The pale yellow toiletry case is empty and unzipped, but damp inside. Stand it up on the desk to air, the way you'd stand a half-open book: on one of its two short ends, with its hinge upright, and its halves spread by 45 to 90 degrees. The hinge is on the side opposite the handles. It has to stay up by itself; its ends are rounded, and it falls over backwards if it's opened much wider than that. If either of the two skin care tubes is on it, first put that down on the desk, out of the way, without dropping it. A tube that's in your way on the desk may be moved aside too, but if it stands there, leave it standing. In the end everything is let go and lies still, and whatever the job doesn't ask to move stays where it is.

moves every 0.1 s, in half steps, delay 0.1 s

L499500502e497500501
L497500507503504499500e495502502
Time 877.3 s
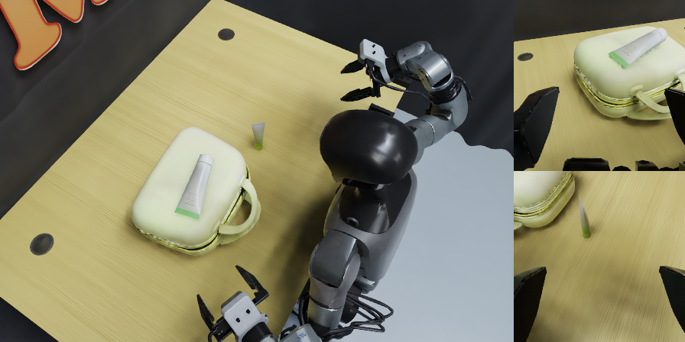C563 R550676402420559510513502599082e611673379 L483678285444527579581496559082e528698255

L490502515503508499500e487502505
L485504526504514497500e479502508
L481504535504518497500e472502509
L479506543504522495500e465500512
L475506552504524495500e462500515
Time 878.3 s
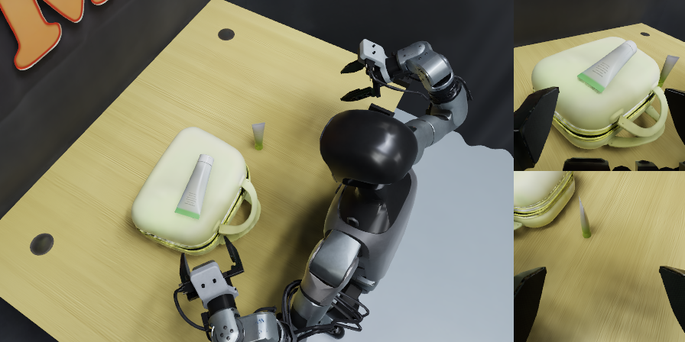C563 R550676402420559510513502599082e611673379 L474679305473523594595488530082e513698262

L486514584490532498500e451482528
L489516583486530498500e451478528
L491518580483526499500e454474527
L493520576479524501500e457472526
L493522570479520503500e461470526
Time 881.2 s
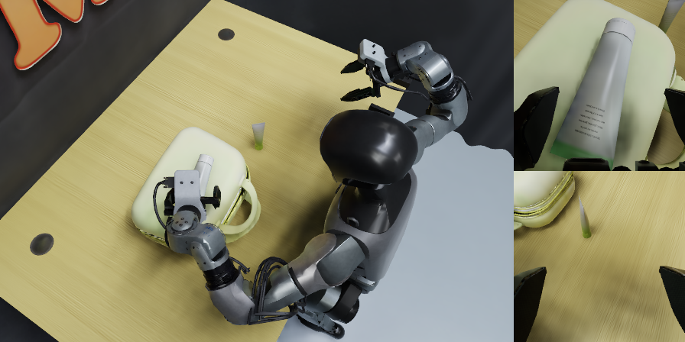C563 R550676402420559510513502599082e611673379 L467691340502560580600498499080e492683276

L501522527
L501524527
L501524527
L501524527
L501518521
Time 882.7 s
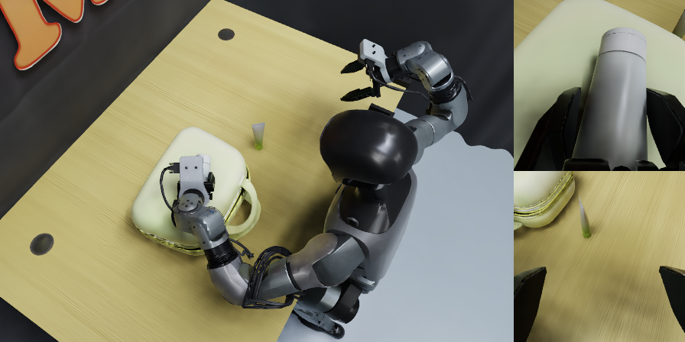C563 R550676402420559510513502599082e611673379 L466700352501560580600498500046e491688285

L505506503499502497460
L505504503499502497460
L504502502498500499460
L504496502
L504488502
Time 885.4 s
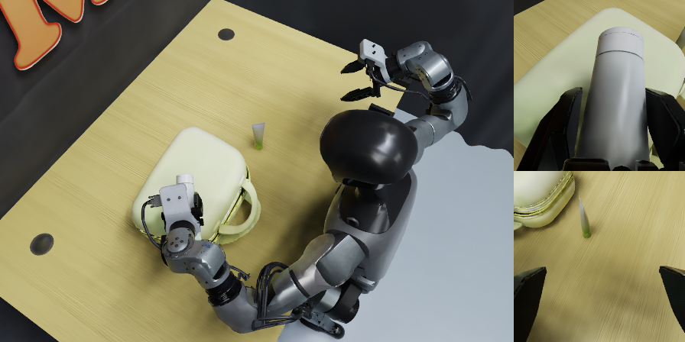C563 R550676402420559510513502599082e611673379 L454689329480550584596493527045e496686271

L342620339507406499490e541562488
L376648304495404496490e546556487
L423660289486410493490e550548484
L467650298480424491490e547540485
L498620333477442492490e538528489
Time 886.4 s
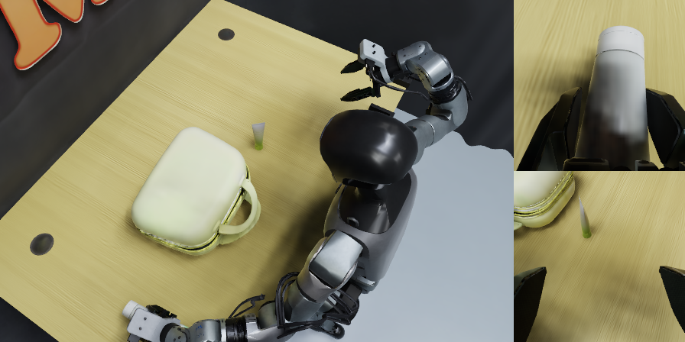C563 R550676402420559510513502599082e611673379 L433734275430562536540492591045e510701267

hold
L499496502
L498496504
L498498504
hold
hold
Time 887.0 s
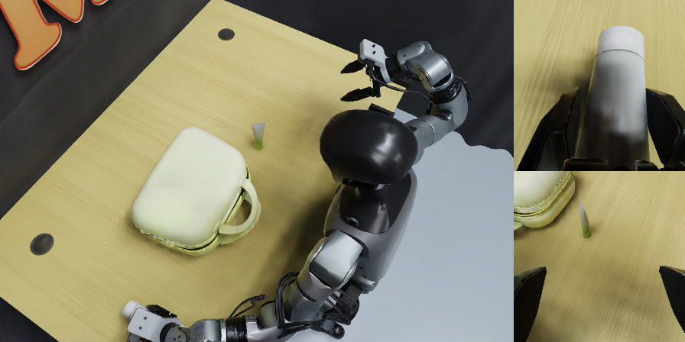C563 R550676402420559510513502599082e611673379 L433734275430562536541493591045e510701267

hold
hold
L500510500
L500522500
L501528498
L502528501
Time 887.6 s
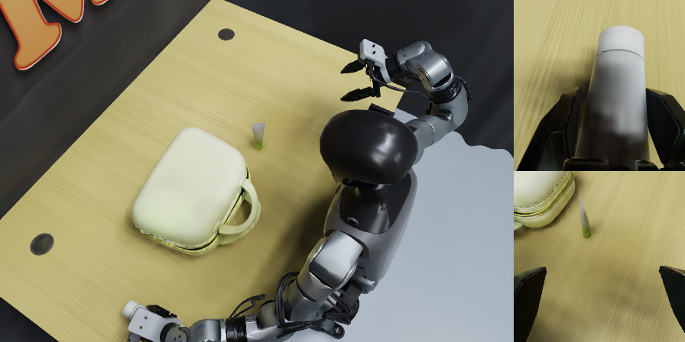C563 R550676402420559510513502599082e611673379 L433736275430561536541494591045e509701268

L500522500
L502518501
L502514501
L502510501500500500518
L502508501500500500518
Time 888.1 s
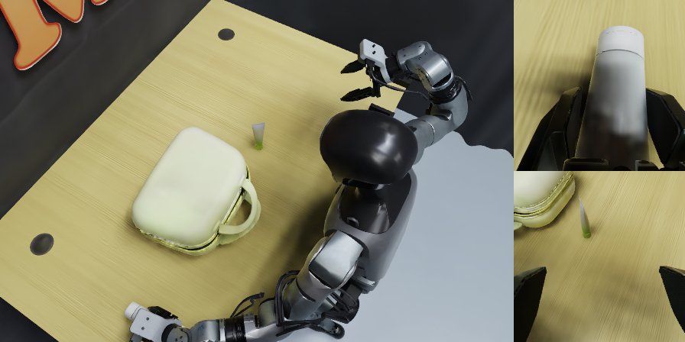C563 R550676402420559510513502599082e611673379 L433739274429561535541495591047e509701269

L502506501501500498515
L505510503
L506510501
L504506500
L504504500
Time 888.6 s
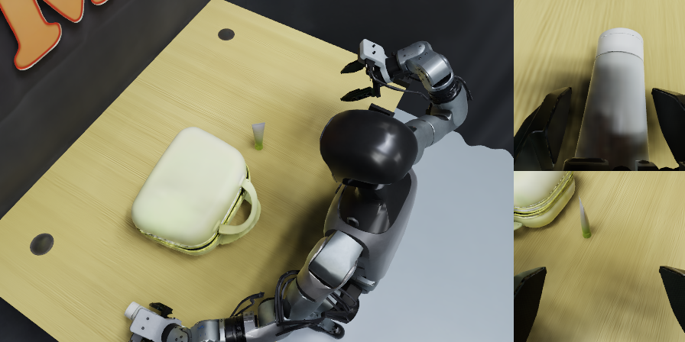C563 R550676402420559510513502599082e611673379 L432739275429561536541495591062e510701269

L511488496501500498514
L517472493500500500514
L520446492502500501508
L522430491
L526424488
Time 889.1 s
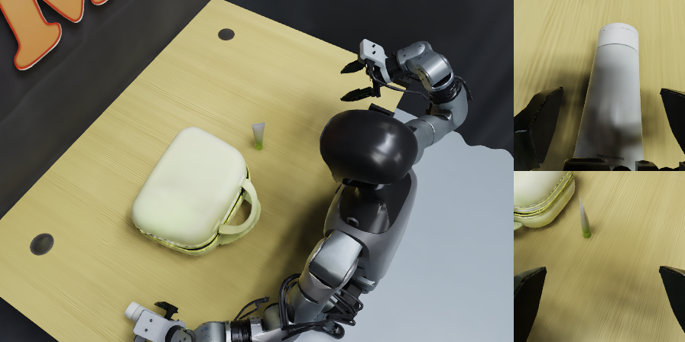C563 R550676402420559510513502599082e611673379 L437733273431563535541495591076e513701266

L526422488
L516444494
L507470499
L500488500
L499494497
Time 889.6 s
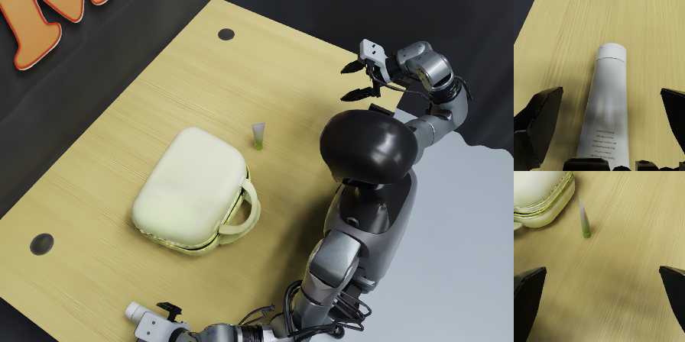C563 R550676402420559510513502599082e611673379 L440724271430562535541495591076e515700262

L499494497
L499494497
L499496497
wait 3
R501502503e500502500
R499504511501502503500e501506498
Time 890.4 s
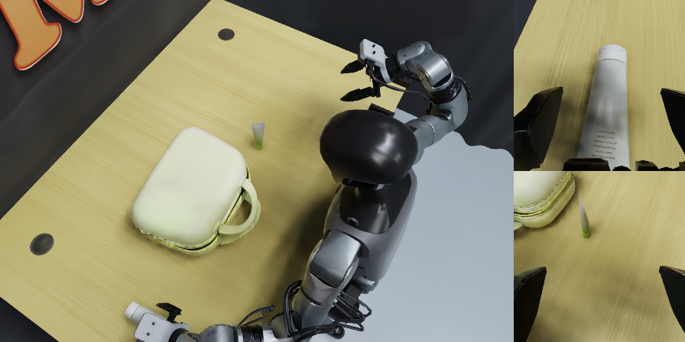C563 R550676402420559509513502599082e611673379 L440724271430562535541494591076e515700262

R498512523502506505500e500514496
R498518537501510507500e498522495
R496528547502512510500e496530494
R494540555502512510500e495534491
R493552557502514510500e494540488
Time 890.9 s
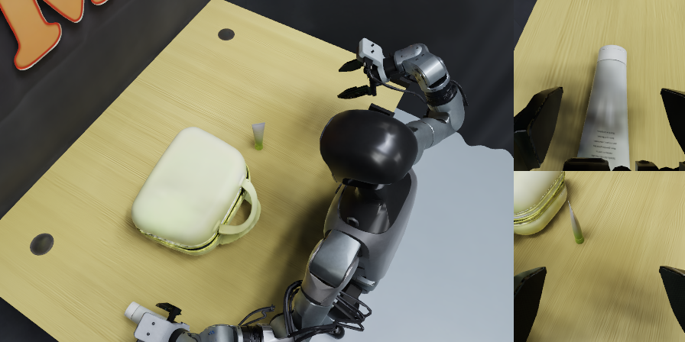C563 R549681409417553513519504598082e611678377 L440723271430562535541494591076e515700262

R489564555503512508500e491544487
R483576550506510507500e487548485
R477586540506508505500e484550483
R467594527505504504500e479550483
R455596510505498503500e475550484
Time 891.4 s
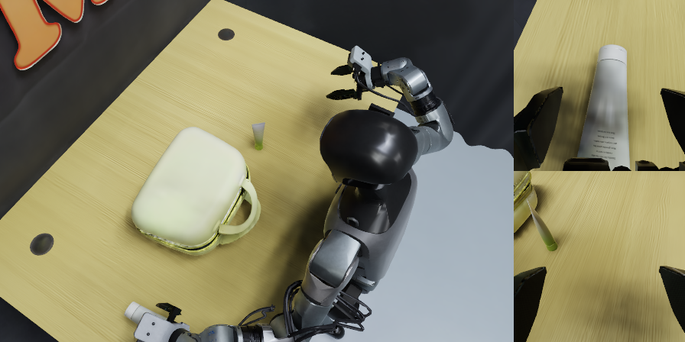C563 R546698419414547521527506596082e608689374 L440724271430562535541494591076e515700262

R445598494507492503500e471548482
R434594475509486504500e470548479
R427584459508482506500e468544478
R418572444510480507500e467538480
R416560434509478509500e469534481
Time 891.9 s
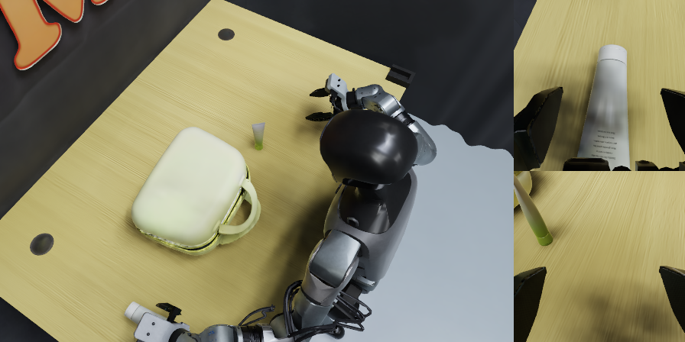C563 R532719414411542516520505598082e601699369 L440724271430562535541494591076e515700262

R419544428510476511500e469530481
R424530426510476511500e472526484
R437518432510478511500e476520486
R449508445508482511500e482514491
R463500460506486507500e487508494
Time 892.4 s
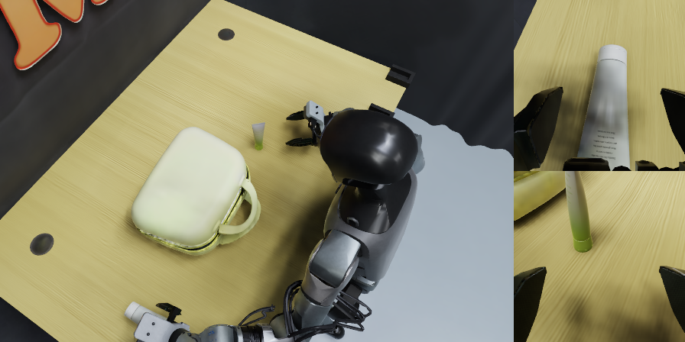C563 R518727400407536505506501600082e596705365 L440724271430562535541494591076e515700262

R478494476504492506500e494504499
R488490488503494504500
R491490491503496504500
R493490492
R492490494
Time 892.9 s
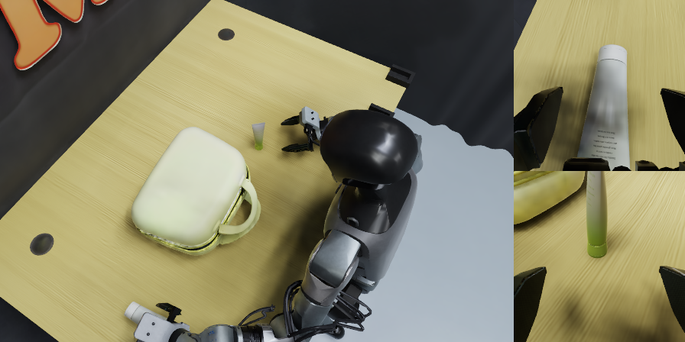C563 R517727398406535503503500600082e595705365 L440724271430562535541494591076e515700262

R492490494
R494490495
R495492496
R496496498
hold
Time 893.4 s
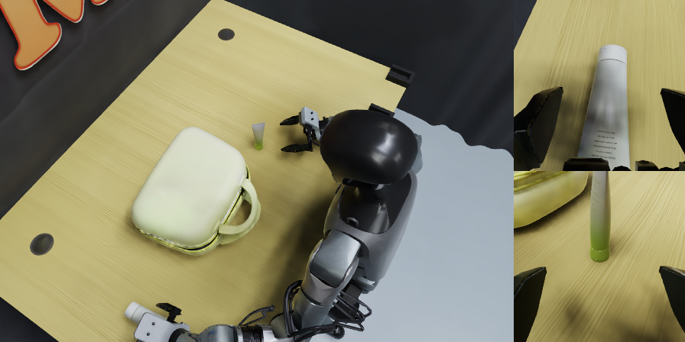C563 R516726398406534502502499600082e595706365 L440724271430562535541494591076e515700262

hold
hold
hold
R473510501500500500476
R445520500500500500476
R438524499500500500488
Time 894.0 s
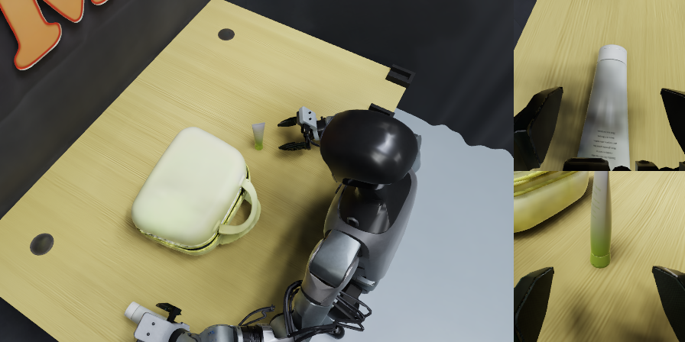C563 R510726398405532502502499600059e591706366 L440724271430562535541494591076e515700262

R442532497
R439532498
R450528498499500497485
R465522499500500496485
R479514499499500497491
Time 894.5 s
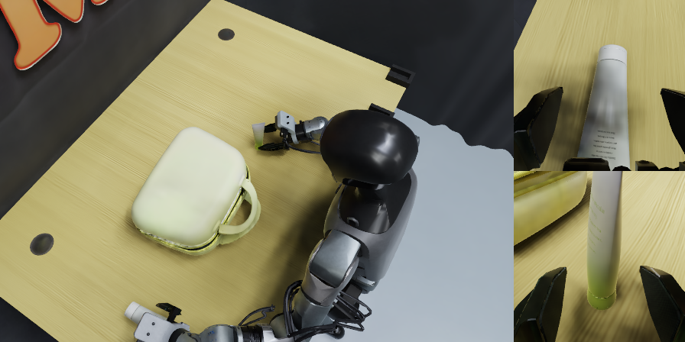C563 R499732398406533502502499600045e581709369 L440724271430562535541494591076e515700262

R484508497
R490506498500500500460
R495500497502500501460
R495498497502500501472
R497498496500498500479
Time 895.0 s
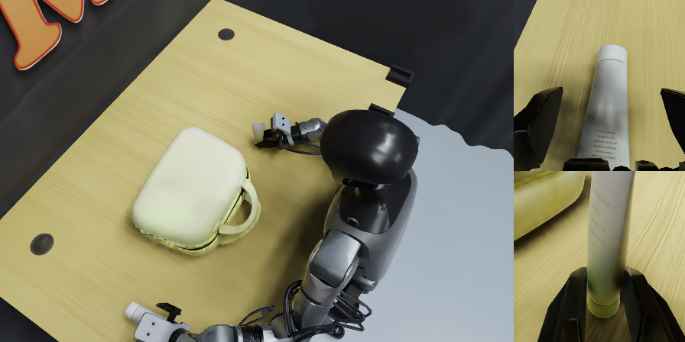C563 R497733398406534503503499600022e579709369 L440724271430562535541494591076e515700262

R497498496500498500479
R497498496500498500479
R498490499
R498484499
R504470506
R514462513
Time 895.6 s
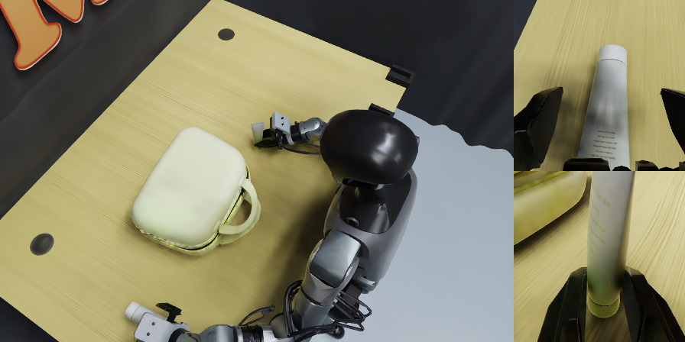C563 R497731398406535502502498600022e580708370 L440724271430562535541494591076e515700262

R535446534
R552438549
R562430560
R564428561
R542450542
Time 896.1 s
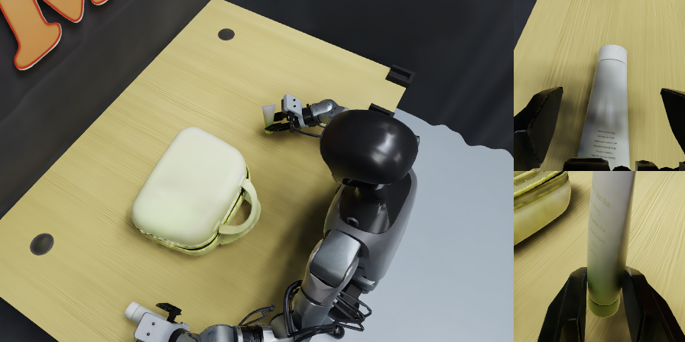C563 R507719408407536502502498600022e585705375 L440724271430562535541494591076e515700262

R519474520
R506490505
R505494504
R505494504
R503496504
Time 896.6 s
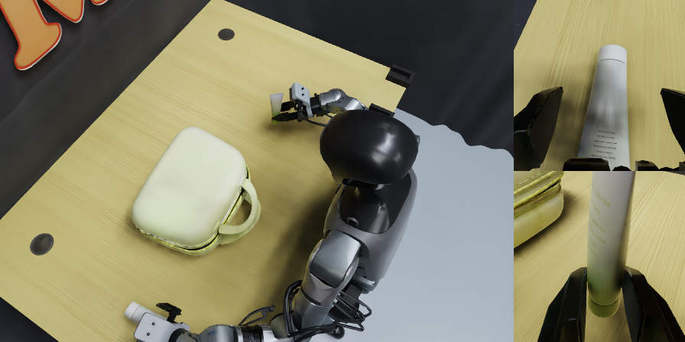C563 R509716410406534503502499600022e587703377 L440724271430562535541494591076e515700262

hold
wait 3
R504504511500504500490e503498499
R514514535497518501490e510494502
R534528574495536502490e519488507
R557542609495556502490e526480510
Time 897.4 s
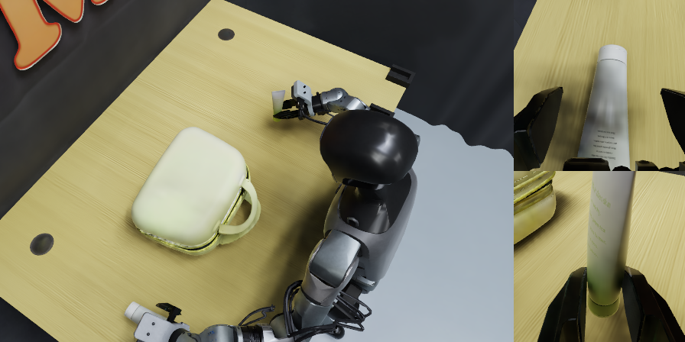C563 R512718416407534511512500599022e589702377 L440724271430562535541494591076e515700262

R585546633495570502490e528476511
R612544646497580501490e528476511
R632534642502582501490e524476509
R629524619504572500490e521480508
R598512582505552498490e513486506
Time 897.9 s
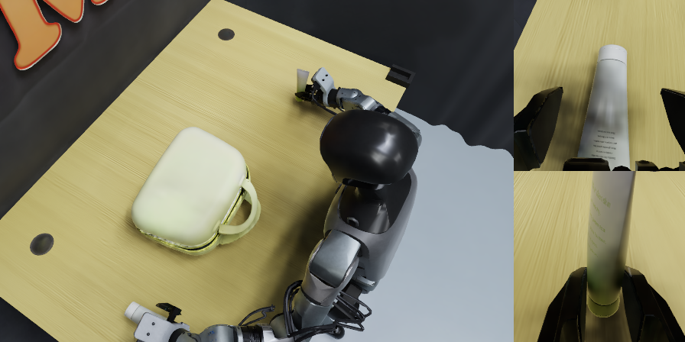C563 R537727445427535558562500578022e594697379 L440724271430562535541494591076e515700262

R553506543503526499490e505492503
R521502517501510498490
R511502505
R507500503
R505500503
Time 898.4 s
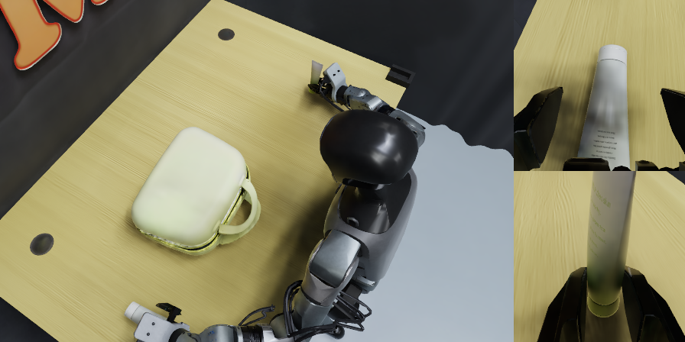C563 R543727450434535566571499571022e596696380 L440724271430562535541494591076e515700262

R505500504
R503500504
R504502502
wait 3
R502516501
R500530500
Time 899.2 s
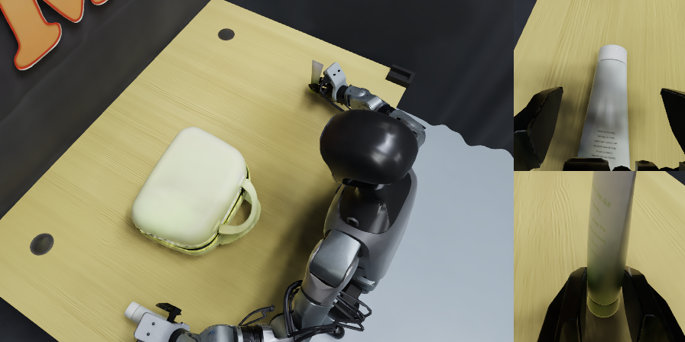C563 R544728451435535567572499570022e595696380 L440724271430562535541494591076e515700262

R500532500
R499528497
R497520496
R495516496
R495510496500498500518
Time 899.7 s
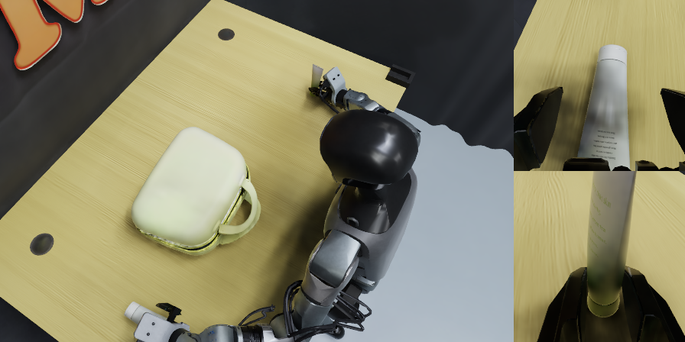C563 R544733451435535568572498569022e593698380 L440724271430562535541494591076e515700262

R495506496500498500518
R494506495500498500515
R494504495
R494506495
R494506493
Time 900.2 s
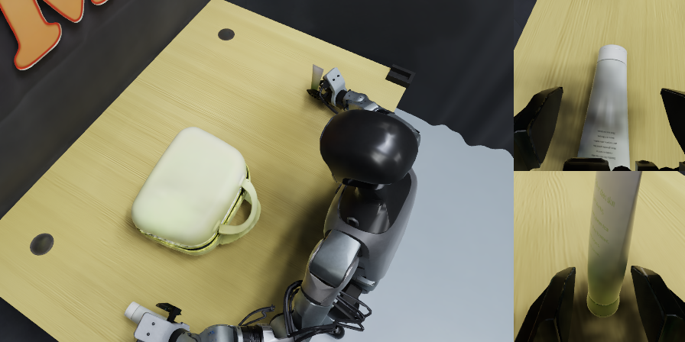C563 R544733451435534568572498570039e593698380 L440724271430562535541494591076e515700262

R495504496
R509488486497500501519
R523474475499500502519
R533456463499500502510
R536442462
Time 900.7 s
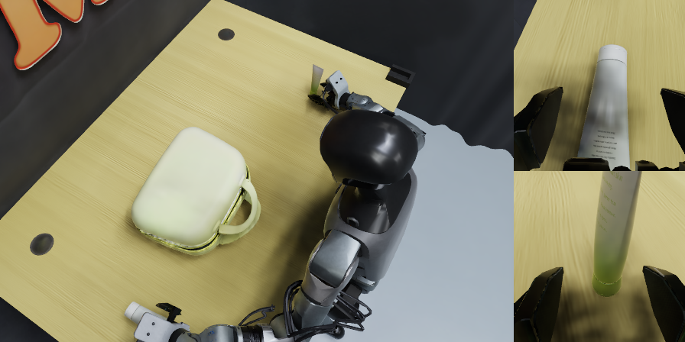C563 R548732446435537567571497570058e598696376 L440724271430562535541494591076e515700262

R536436457
R536434457501500507500
R520450476504500506500
R505470494502500505500
R500486504
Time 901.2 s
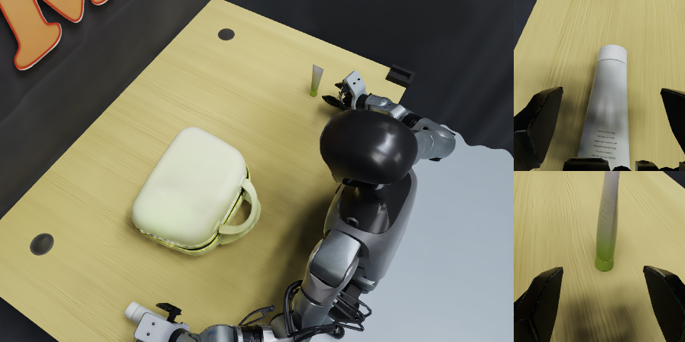C563 R555723439434535567571498571058e610690370 L440724271430562535541494591076e515700262

R503494504
R503494504
R505494503
R504496502
hold
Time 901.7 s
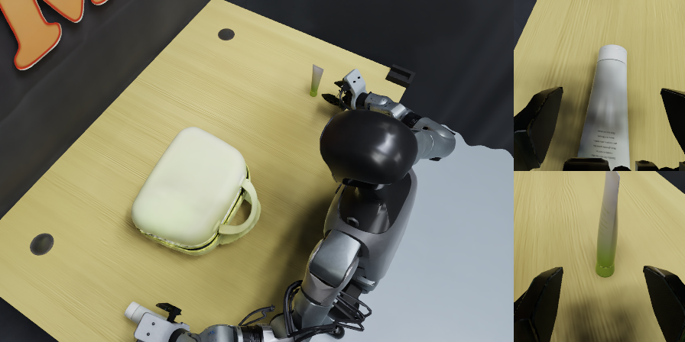C563 R555721439434534567571498571058e610690370 L440724271430562535541494591076e515700262

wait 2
R500502500e500500500
R495506497502498496500e497502501
R488510492506494492500e496504503
R478516485509490486500e494504504
R469518481513484482500e493506506
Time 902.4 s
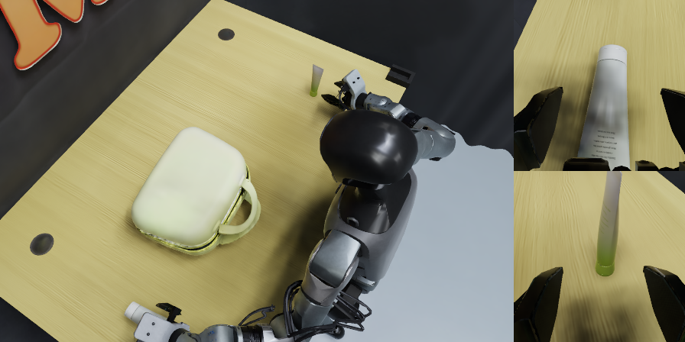C563 R554723438434536566570495572058e609690370 L440724271430562535541494591076e515700262

R459520478515480478500e489508508
R455522474518478475500e487508509
R450526470522474473500e486508511
R446526464527470471500e486508511
R440522458532466471500e483510512
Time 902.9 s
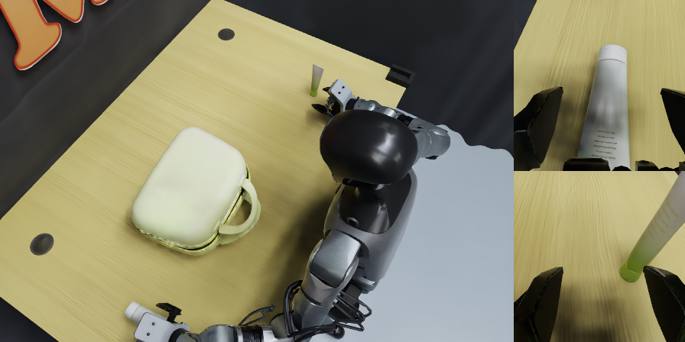C563 R544727433430539560554474580058e607692372 L440724271430562535541494591076e515700262

R434516453538464472500e483510512
R429512449542462473500e481510513
R427508443545458475500e480510515
R426506436548456478500e480510515
R424500431551452482500e478508514
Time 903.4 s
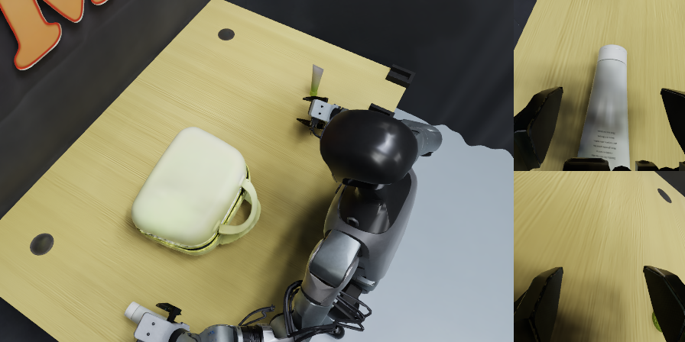C563 R529729422422536551524442578058e603694375 L440724271430562535541494591076e515700262

R422494421553450486500e478508514
R424488413556448489500e478508514
R427484406558448494500e478506514
R433482399558446499500e478506514
R437480390556444502500e476506513
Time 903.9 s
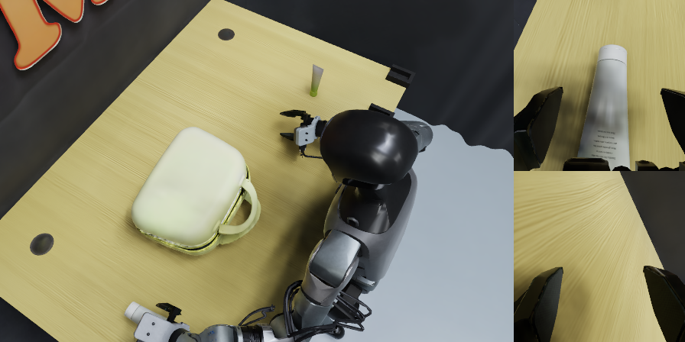C563 R513726405408524532495414550058e598695379 L440724271430562535541494591076e515700262

R444478385555444506500e476506513
R451476379553444510500e477504511
R463476378551444513500e479504512
R472478376549444514500e479502512
R483480377545446517500e480502510
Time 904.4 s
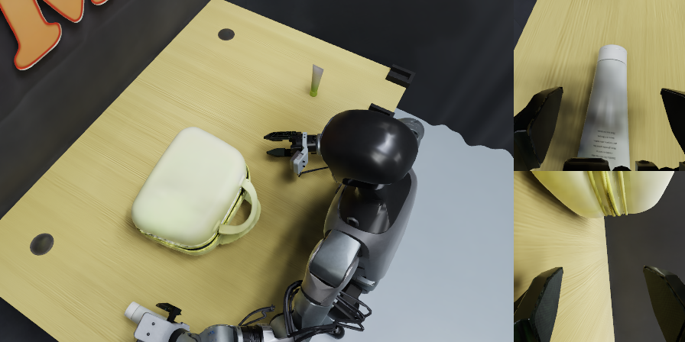C563 R504721381401511500490401509058e593696381 L440724271430562535541494591076e515700262

R491482379542448518500e480502508
R499486386538450518500e482502509
R506486394533452518500e482500509
R512490404530456516500e485500508
R515492412526462515500e487500505
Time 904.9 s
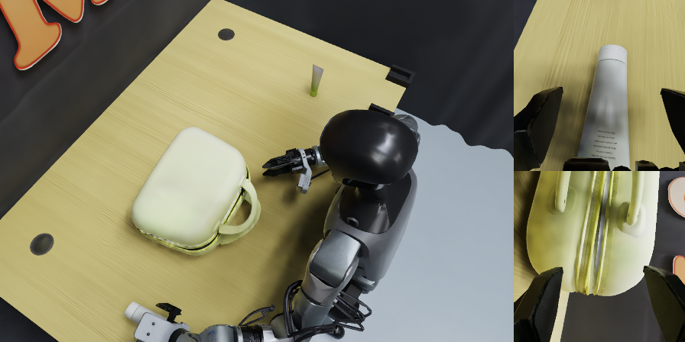C563 R504718359405503467504402480058e590696384 L440724271430562535541494591076e515700262

R516494424522466515500e488502506
R515494436516472512500e489502504
R512496452511478510500e492500503
R509496467508484506500e495500502
R506496478505490504500e495500502
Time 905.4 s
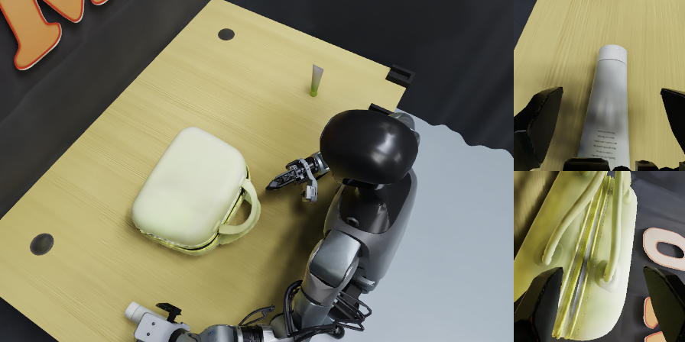C563 R507717349412501452515406470058e588696384 L440724271430562535541494591076e515700262

R503496484501494503500
R501496485
R500496487
R500496487
R500496491
